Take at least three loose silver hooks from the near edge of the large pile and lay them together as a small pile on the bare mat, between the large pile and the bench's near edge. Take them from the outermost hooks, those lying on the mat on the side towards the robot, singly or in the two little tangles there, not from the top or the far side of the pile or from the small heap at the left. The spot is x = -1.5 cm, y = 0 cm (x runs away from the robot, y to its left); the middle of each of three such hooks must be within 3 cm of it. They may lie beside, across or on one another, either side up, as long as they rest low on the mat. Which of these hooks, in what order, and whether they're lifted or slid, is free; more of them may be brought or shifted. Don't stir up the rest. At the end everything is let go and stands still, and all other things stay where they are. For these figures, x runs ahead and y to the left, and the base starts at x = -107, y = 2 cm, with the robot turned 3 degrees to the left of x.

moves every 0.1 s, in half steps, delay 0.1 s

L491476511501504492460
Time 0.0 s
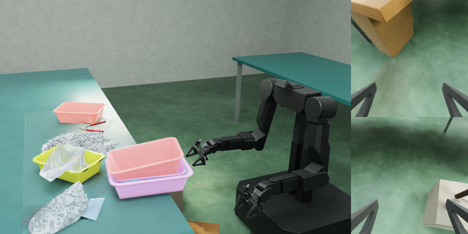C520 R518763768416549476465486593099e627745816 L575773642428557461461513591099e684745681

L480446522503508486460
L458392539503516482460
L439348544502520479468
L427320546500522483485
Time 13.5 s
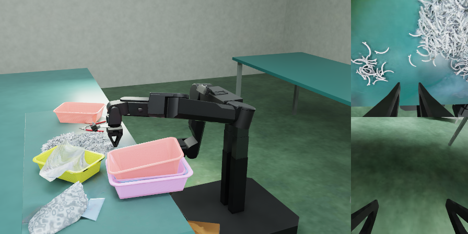C520 R409763740416549476466486593099e518745789 L424686652498600499465501594027e500624637

L487556499504466495500
L494546500502472496500
L498534504502482496500
L501530507503488497500
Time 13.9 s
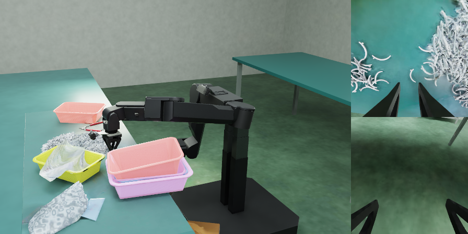C520 R409763740416549476466486593099e518745789 L422692651499600499448501585027e496628640

L503526508503494497500
L503522508
L503520508
L503518508
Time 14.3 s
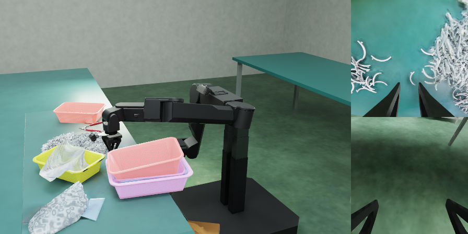C520 R409763740416549476466486593099e518745789 L422693650499600498445501584027e495629641

L503518508
L503516508
L500508504
L500502504
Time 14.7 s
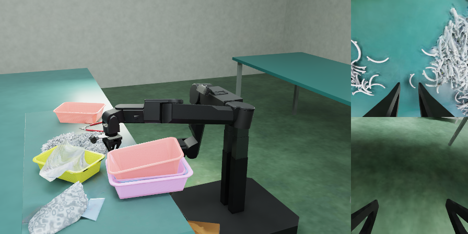C520 R409763740416549476466486593099e518745789 L423696651501600499445501584027e495630641

hold
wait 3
L500504500
L500508500
L500512500
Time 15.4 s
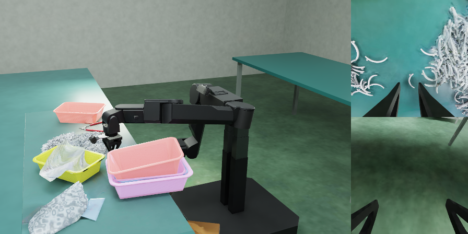C520 R409763740416549476466486593099e518745789 L422696651501600500445501584027e495631641

L502512501
L502510501
L500510500
L501510498
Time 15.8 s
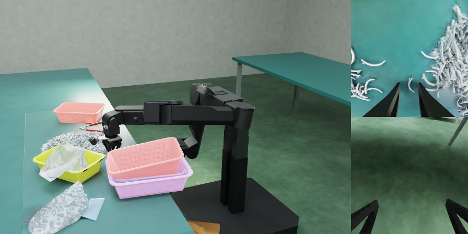C520 R409763740416549476466486593099e518745789 L422698651500600500445501584027e494632641

L502512501
L500500500
hold
hold
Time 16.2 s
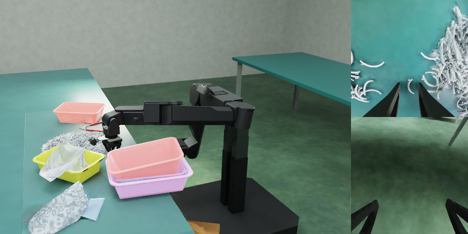C520 R409763740416549476466486593099e518745789 L422698651500600500445500584027e494632641

hold
hold
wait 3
L500500500499500502473
L500500500499500502473
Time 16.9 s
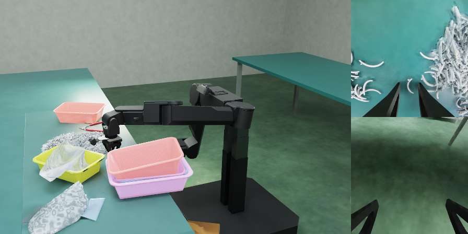C520 R409763740416549476466486593099e518745789 L422698651500600500445500584014e494632641

L502502501500500500486
hold
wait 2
L506494507500504500498
L512486513500510500498
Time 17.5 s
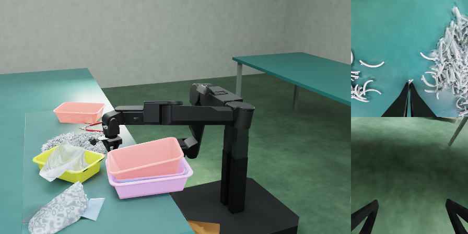C520 R409763740416549476466486593099e518745789 L422698652500600500445500584002e495632640

L526480537500520500498
L541478553500526500498
L550482568500532500498
L548482567500532500498
